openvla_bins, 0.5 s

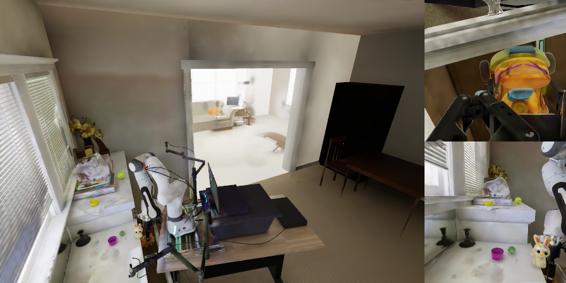R -526 798 1627, 0 99 11, 25 11 -96, 67. Camera 1011, 0 -93 -37

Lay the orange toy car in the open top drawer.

129 142 129 131 127 125 79
